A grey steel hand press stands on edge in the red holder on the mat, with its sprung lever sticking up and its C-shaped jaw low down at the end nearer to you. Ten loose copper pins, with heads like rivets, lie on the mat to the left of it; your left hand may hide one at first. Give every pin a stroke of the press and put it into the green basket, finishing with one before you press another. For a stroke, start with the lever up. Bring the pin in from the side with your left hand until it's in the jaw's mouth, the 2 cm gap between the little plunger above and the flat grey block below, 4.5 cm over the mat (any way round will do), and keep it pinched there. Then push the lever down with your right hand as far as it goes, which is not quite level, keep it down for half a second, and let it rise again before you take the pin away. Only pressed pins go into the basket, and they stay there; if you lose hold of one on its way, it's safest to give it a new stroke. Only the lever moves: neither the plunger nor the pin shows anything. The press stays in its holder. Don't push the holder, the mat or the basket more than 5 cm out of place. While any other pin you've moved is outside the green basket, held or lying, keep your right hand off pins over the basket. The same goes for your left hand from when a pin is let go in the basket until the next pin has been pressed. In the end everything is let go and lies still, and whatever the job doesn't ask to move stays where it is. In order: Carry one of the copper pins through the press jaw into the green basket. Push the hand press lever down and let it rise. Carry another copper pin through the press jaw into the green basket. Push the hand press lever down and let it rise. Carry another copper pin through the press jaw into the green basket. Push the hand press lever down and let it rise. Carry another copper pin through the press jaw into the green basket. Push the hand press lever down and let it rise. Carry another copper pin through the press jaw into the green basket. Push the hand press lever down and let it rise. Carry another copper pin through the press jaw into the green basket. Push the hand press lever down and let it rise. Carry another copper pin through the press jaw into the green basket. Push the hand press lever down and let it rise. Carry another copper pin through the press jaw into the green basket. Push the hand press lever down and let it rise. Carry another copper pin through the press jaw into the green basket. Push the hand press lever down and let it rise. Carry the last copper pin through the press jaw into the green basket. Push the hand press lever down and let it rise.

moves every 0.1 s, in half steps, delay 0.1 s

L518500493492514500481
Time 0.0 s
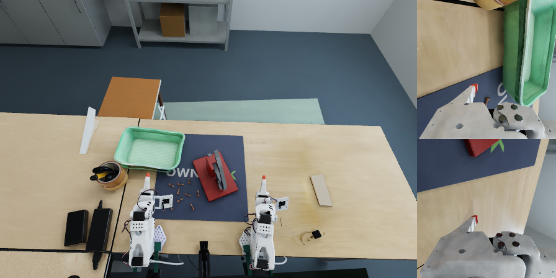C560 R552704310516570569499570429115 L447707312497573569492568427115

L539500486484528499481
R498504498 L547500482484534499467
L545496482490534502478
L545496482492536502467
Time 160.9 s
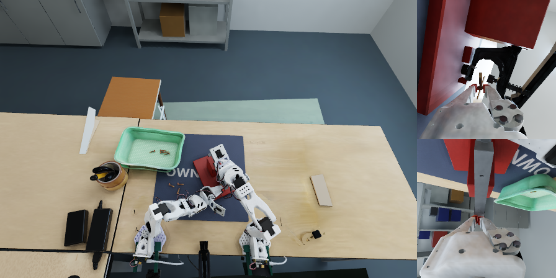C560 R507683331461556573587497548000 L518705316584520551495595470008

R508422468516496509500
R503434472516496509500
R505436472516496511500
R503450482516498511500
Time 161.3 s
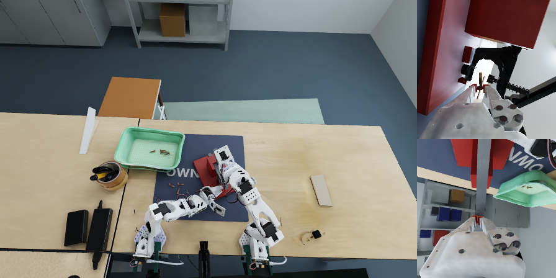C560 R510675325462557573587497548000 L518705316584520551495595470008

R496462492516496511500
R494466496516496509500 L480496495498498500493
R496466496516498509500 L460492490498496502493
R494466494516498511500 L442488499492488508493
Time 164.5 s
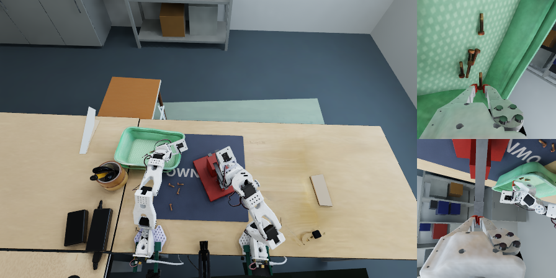C560 R511670323459552575587498549000 L459709363508572569534563430008

L500524504484496499493
L500506500
L498498500500498500514
L500500498500498500514
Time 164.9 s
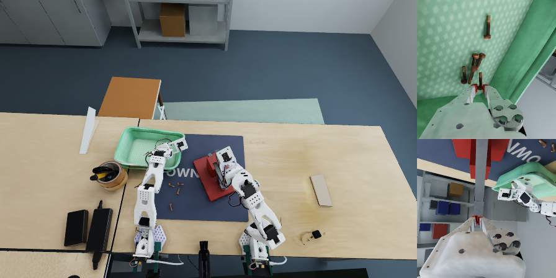C560 R511670323459552575587498549000 L459712364507577563536557426008

L500500498500498500511
hold
hold
hold
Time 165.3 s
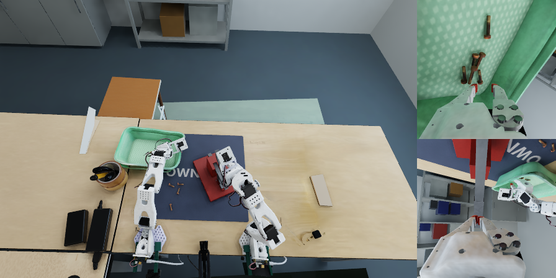C560 R511670323459552575587498549000 L459712364507577563536557426020

hold
L500476494
L500456492
L498454494
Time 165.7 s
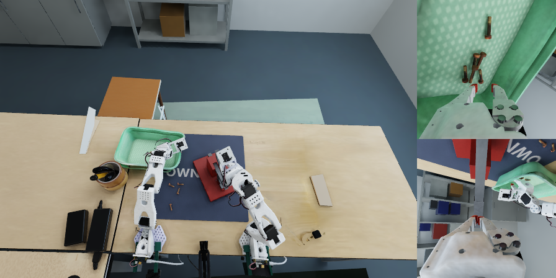C560 R511670323459552575587498549000 L459711363507578562536556426020

L498464494
L498466494
L498470494
L498476494
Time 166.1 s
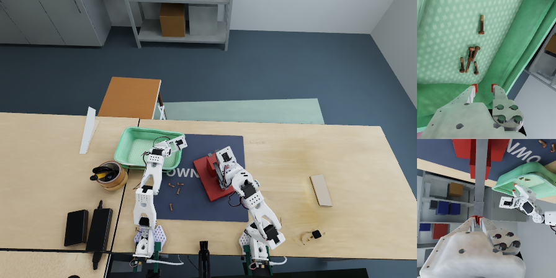C560 R511670323459552575587498549000 L459705361506578562536556425020

L498478496
L498480496
L498482496
L498478496
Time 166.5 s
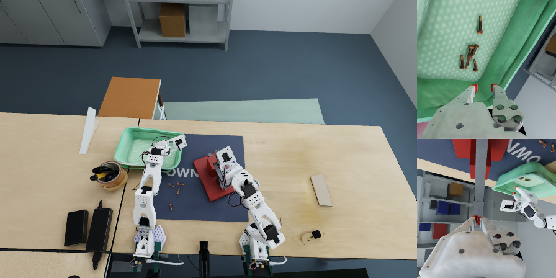C560 R511670323459552575587498549000 L458702360506579562536556425020

L498482498
L500488500
L500494500
hold
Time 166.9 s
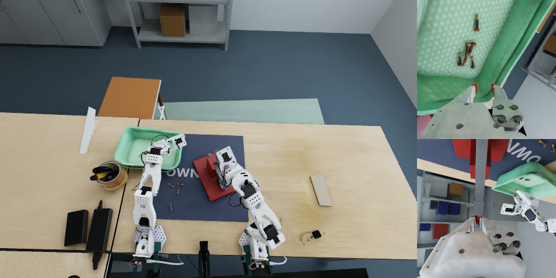C560 R511670323459552575587498549000 L458699360506578562536556426020

hold
L498494500
L498496500
hold
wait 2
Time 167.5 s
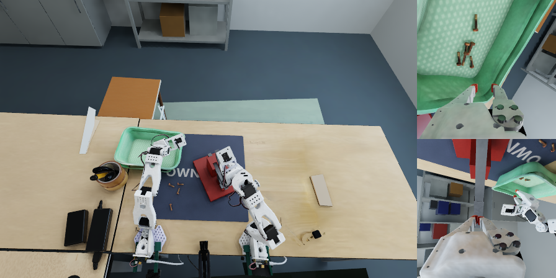C560 R511670323459552575587498549000 L458699360506577563537557426020

hold
L511494473494492490500
L521488445487484481500
L523490431487486481500
L523498429487492485500
L514502449490494492500
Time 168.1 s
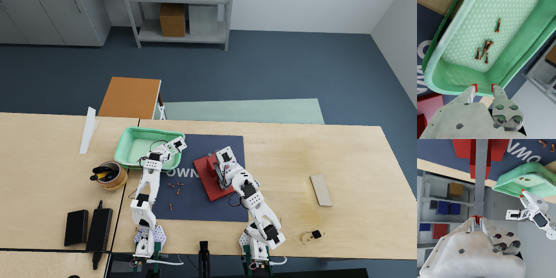C560 R511670323459552575587498549000 L460696351508580559549548428020

L516508449490496492500
L519514437488494489500
L519512439488494489500
L517518439487492487500
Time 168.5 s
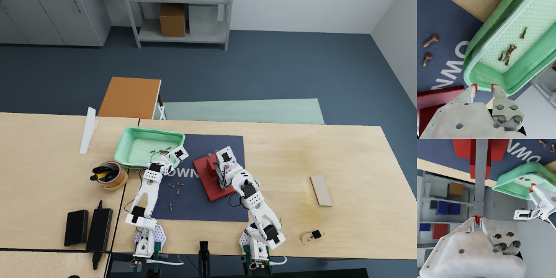C560 R511670323459552575587498549000 L464697337512584553557538427020

L517522435483488487500
L510518456486492491500
L508518464486490491500
L510522458482482489500
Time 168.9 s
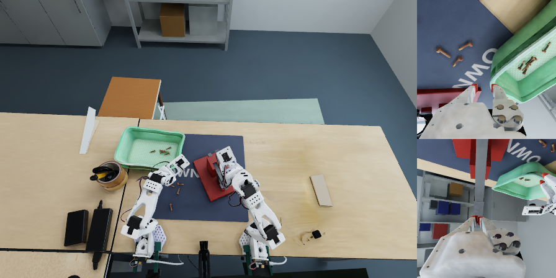C560 R511670323459552575587498549000 L467700327515587547566526430020

L510526458480478489500
L508526462480476489500
L508528466480476491500
L507528470480476491500
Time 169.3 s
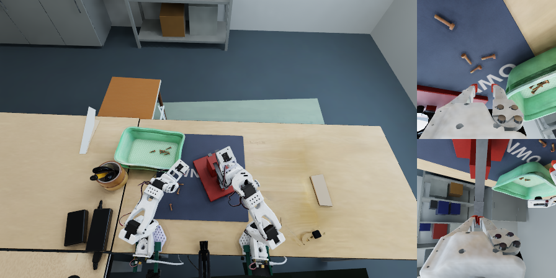C560 R511670323459552575587498549000 L468705319516591538579511440020

L505528474480474493500
L503526478480472495500
L505526480482472495500
L505526480482470495500
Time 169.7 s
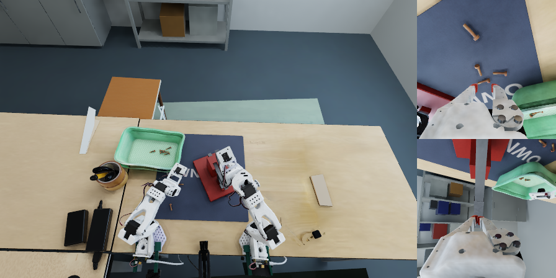C560 R511670323459552575587498549000 L469709315515594531589501455020

L505528482480470497500
L505528484482470499500
L502520490488482499500
L502518496494494502500
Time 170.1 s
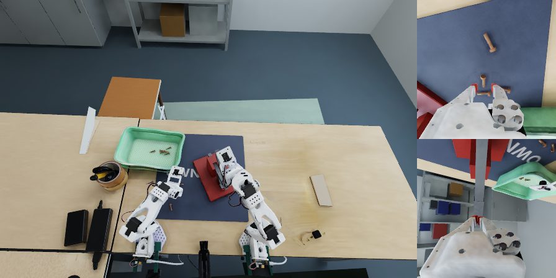C560 R511670323459552575587498549000 L470713311512596523597493478020

L502520498494496502500
L500522496494496502500
L502516496
L502516498
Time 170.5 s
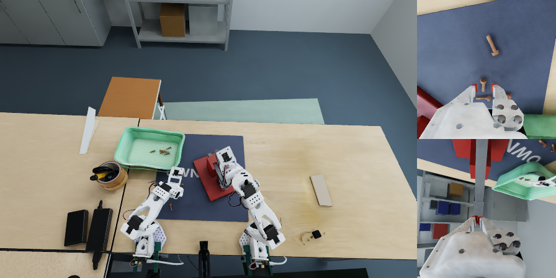C560 R511670323459552575587498549000 L471716312511597522598493482020

L500518498
L500520498
L500516498
L500512496
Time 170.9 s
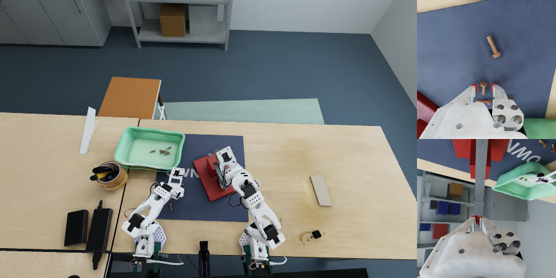C560 R511670323459552575587498549000 L471718312511597523598492482020

L500508496
L498508496
L498508494494500504500
L498508494
L498506496
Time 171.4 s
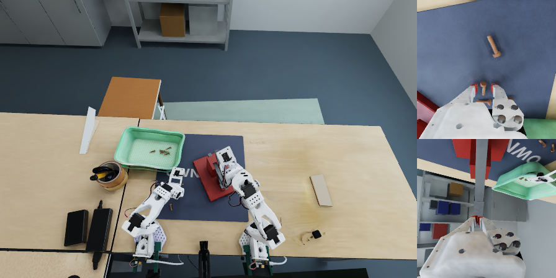C560 R511670323459552575587498549000 L471718312512597523598492482020

L498506496
L498506496
L498506496
L498504496
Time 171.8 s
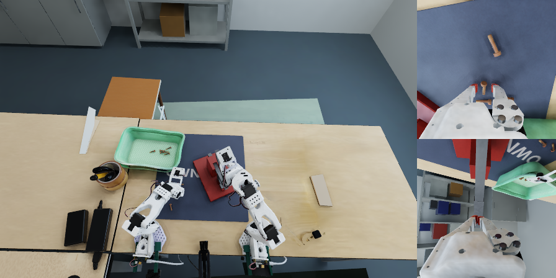C560 R511670323459552575587498549000 L471718313512597523598492482020

L498504496
L500504496
hold
L498502498
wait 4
L500502498500500500480
L500502498500500500480
L500500500502500500489
L500498500502500500493
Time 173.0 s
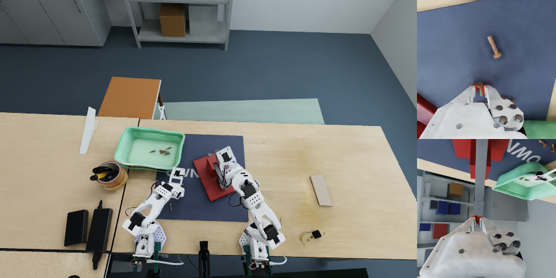C560 R511670323459552575587498549000 L471719312511597522598493483008

L500498500502500498493
L500498500502500498493
hold
hold
hold
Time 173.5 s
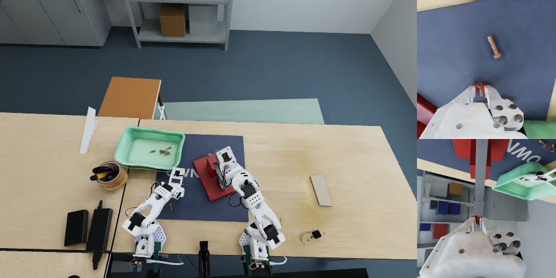C560 R511670323459552575587498549000 L471719312511597522598493483008

hold
L502484502502508500494
L504470500506516500493
L514460507512526499494
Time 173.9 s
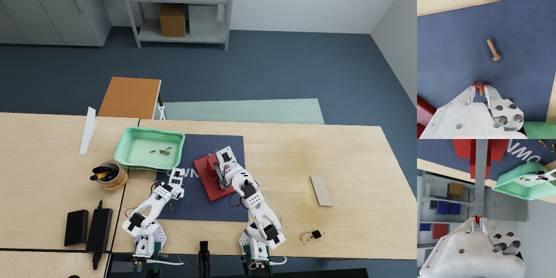C560 R511670323459552575587498549000 L471719311511597521598493482008

L525454517520532493494
L535454522522534491494
L539458520520536493494
L543462520522536491493
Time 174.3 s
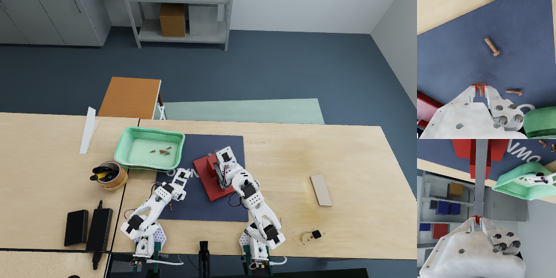C560 R511670323459552575587498549000 L473715310512597520593496462008

L543466522525534489494
L541470520524534491493
L539472520524534491493
L539474518524534491494
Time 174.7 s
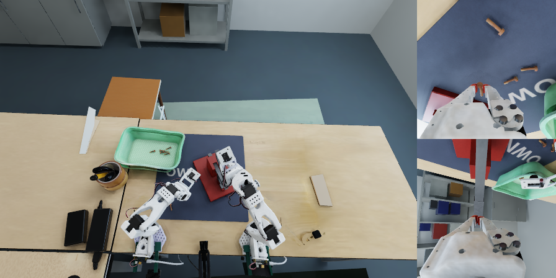C560 R511670323459552575587498549000 L481711312521594526578500437008

L537474516524534491494
L537474516524534491494
L537474516526534491494
L535476516526532491494
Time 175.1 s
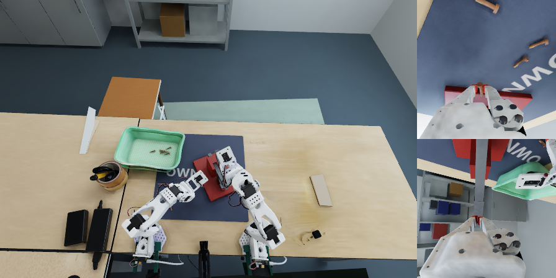C560 R511670323459552575587498549000 L486710313529591530560508420008

L533476514526532493494
L531478514524532495494
L531478512526530495494
L531478512526530493494
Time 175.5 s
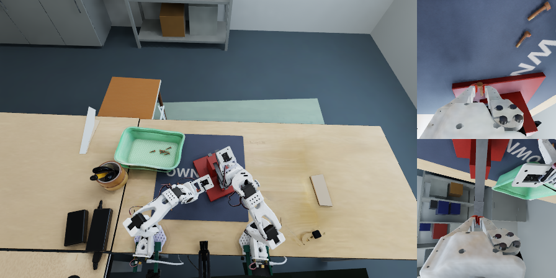C560 R511670323459552575587498549000 L492709313536587534539519410008

L531478512528530493494
L529478511528530493494
L527478511528530495493
L527478511530530495494
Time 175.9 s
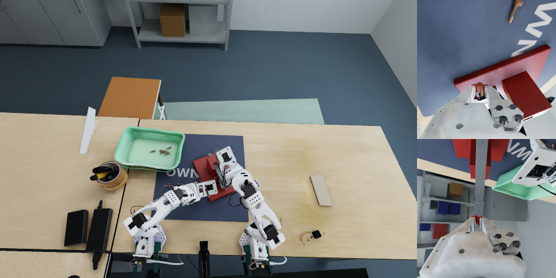C560 R511670323459552575587498549000 L497708314545581538519533408008

L526480509530528495494
L526480509530526495494
L525480511530526495494
L525482513532526496493
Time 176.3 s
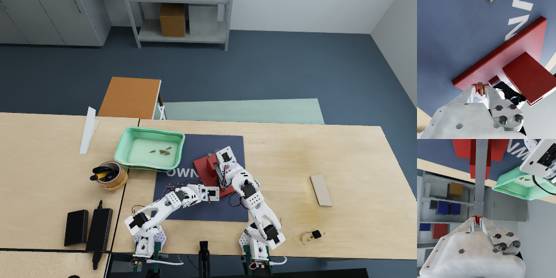C560 R511670323459552575587498549000 L501707315553574541500549413008

L525482515532524496494
L525484513532524496494
L525482513534524496494
L523482513534522498494
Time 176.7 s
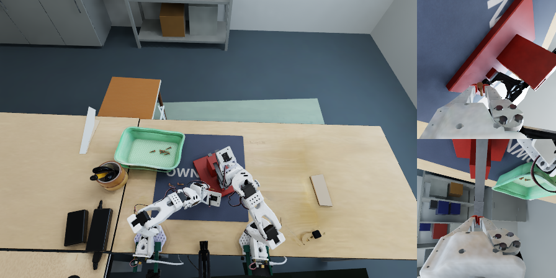C560 R511670323459552575587498549000 L505707316559567545484565425008

L525480513536522496494
L527482515531514487494
L527484515523506481494
L517482513515502485494
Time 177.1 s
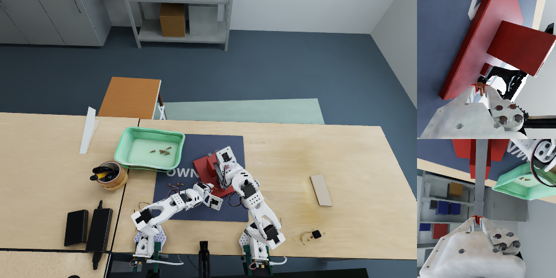C560 R511670323459552575587498549000 L509707317567557548477577441008

L517480513513502489493
L519478515515502487494
L521478515515502487494
L517474515513502487494
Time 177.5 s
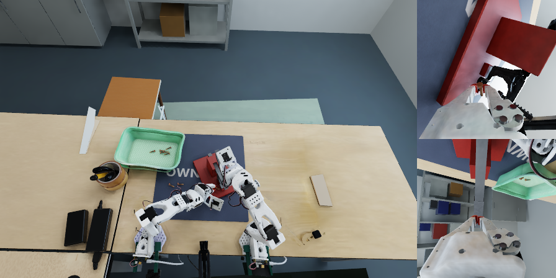C560 R511670323459552575587498549000 L511708318569553549479580444008

L519474515513502487494
L521476515513502487493
L521476515513502487494
L515474513511502488494
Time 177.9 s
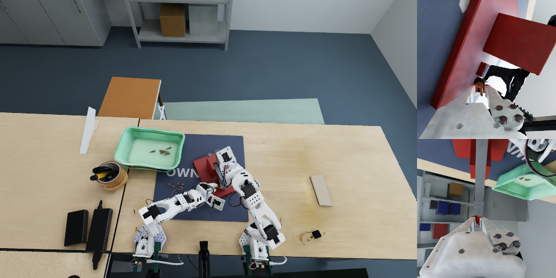C560 R511670323459552575587498549000 L513709319571549550481583447008

L512472511508500490493
L512472511508500490494
L512472511508500490494
L509472512508500492493
L510474510508500492494
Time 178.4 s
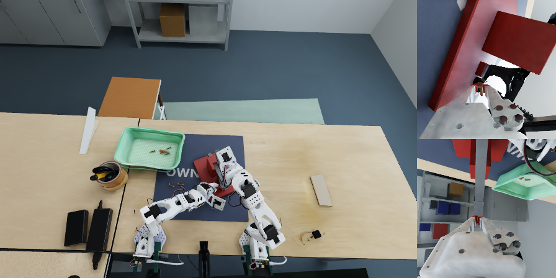C560 R511670323459552575587498549000 L513709319572548550481583448008

L506482508506500494494
L502490506
L502492502
L502494502
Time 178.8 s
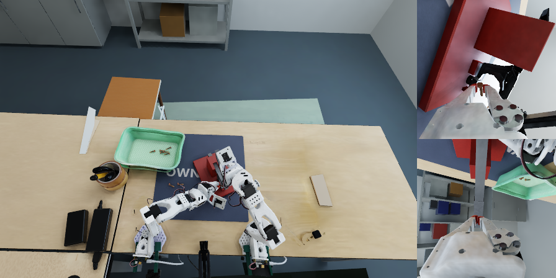C560 R511670323459552575587498549000 L515706320573545551483585450008

hold
hold
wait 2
R496514510498502500500
R491526520
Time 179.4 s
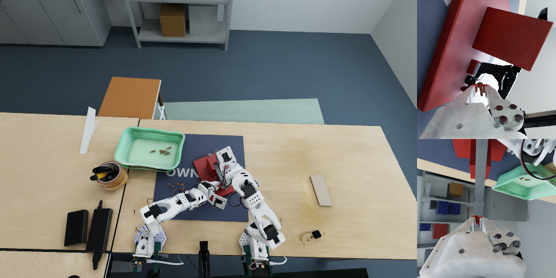C560 R510670323459551576587498549000 L515706320574544552484585451008

R486542533
R486552537496502498500
R488550531494502498500
R493554522490502496500
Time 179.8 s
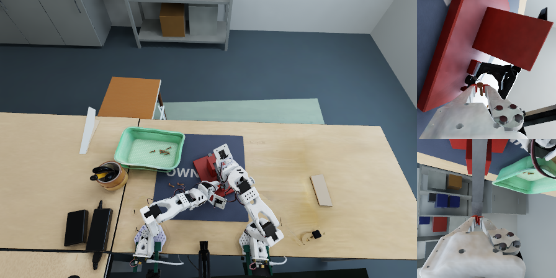C560 R507673329457545578587498549000 L515706320574544552484585451008

R497552514490502494500
R500550510490502494500
R500548508490502494500
R500544506488502493500
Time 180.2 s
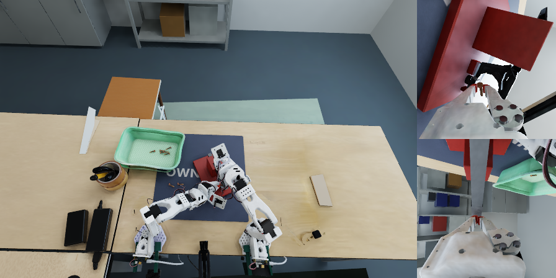C560 R506678332456544579587498549000 L515706320574544552484585451008

R500542506488502493500
R502542506490502494500
R502540504490502494500
R502540504490502494500
